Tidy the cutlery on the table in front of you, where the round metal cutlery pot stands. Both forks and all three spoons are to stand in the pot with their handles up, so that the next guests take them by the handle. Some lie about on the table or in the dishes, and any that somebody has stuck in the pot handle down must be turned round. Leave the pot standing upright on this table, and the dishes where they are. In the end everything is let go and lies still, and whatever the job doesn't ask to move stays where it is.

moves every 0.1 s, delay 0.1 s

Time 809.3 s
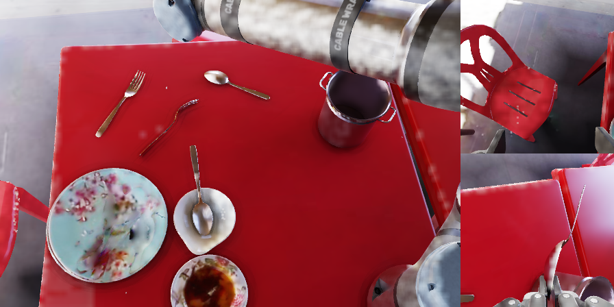C562 R537681411563577506575440472009 L358612299485588545594499534088

R489556532525533504492
R491553529523530504492
R493549526521528504492
R495545523519525503492
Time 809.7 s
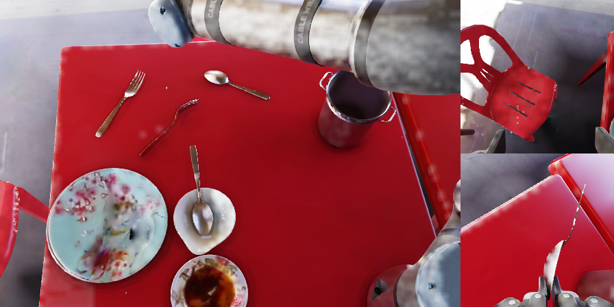C562 R534694419562578505565452442009 L358612299485588545594499534088

R497540520516522503492
R498534517513518502492
R499527513510515502492
R499520509507511501492
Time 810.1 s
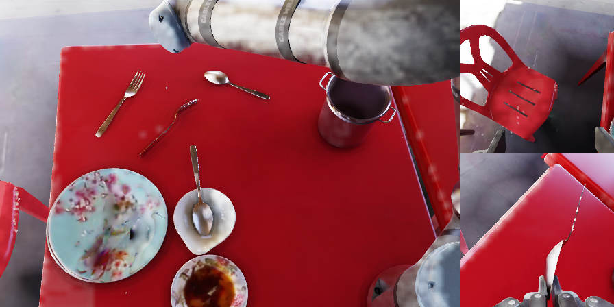C562 R533702423561579504555462426009 L358612299485588545594499534088

R500513506505507501492
R500508503503504500492
R501505502
R501503501
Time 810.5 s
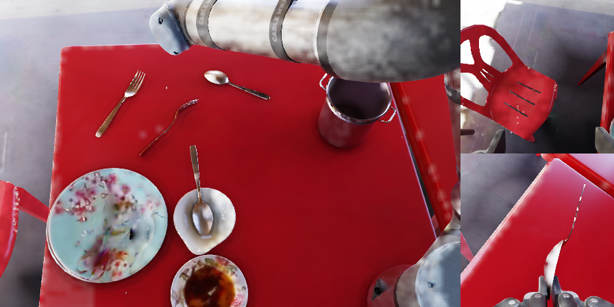C562 R533705425561579504551465421009 L358612299485588545594499534088

R501502501
hold
hold
hold
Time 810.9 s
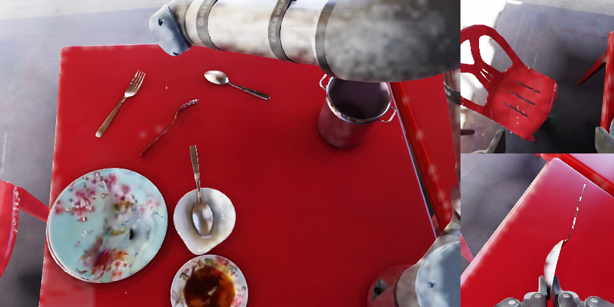C562 R533706425561579504550465421009 L358612299485588545594499534088

hold
R500505500
R500511500
R500515500
R500517499
R500515499500500500538
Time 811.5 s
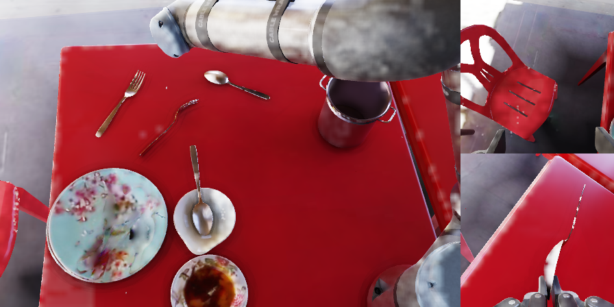C562 R533708425561579504550466421009 L358612299485588545594499534088

R500512499500500500538
R500508499500500500538
R500504499500500500538
R500496499500500500524
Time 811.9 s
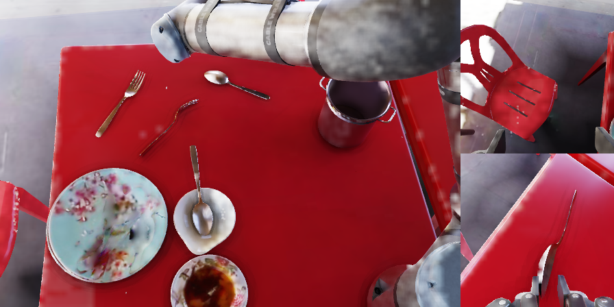C562 R533711425561579504550466421038 L358612299485588545594499534088

R500489499499500500508
R500483499
R500478499500500500488
R500475500500500500488
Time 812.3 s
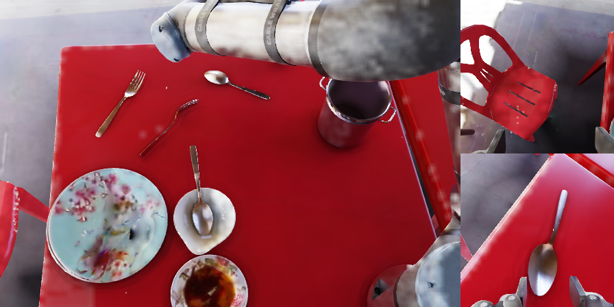C562 R533709425561579504550465421046 L358612299485588545594499534088

R500474500500500500488
R500479500
R499485500
R499490500
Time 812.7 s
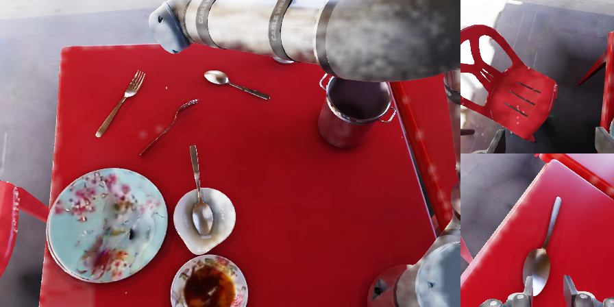C562 R533704425562579504550465421034 L358612299485588545594499534088

R499494500
R499496500
R499497500
R499497500
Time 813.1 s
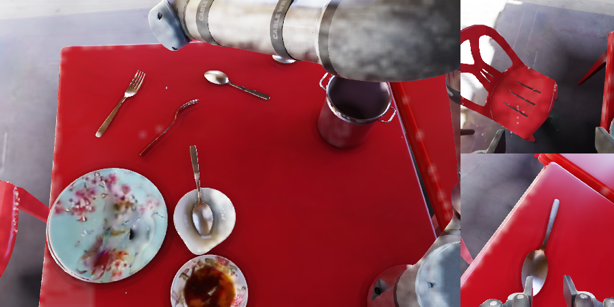C562 R533703425562579504550465421034 L358612299485588545594499534088

R500498500
hold
hold
hold
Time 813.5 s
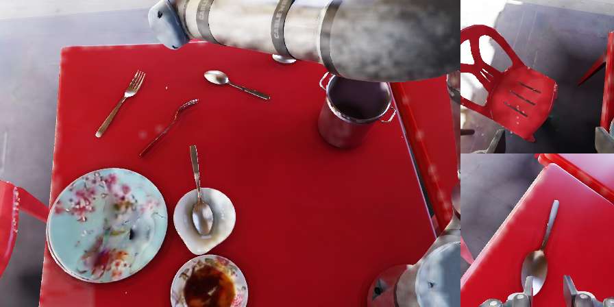C562 R533702425561579504550465421034 L358612299485588545594499534088

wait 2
R495500495499498502500
R481499481496493506500
R460496460491486511500
R438493435485476518500
R419490409480467524500
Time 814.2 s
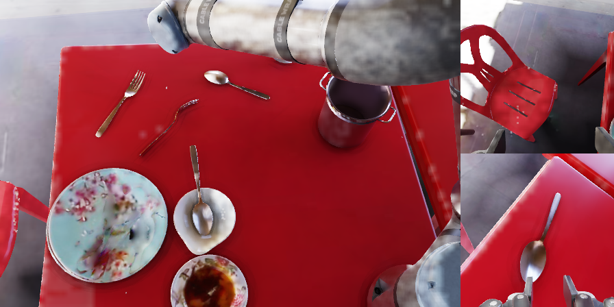C562 R528702419556583504558465426034 L358612299485588545594499534088

R433491423483471520500
R426489406481465524500
R424486391480459526500
R440488410484466522500
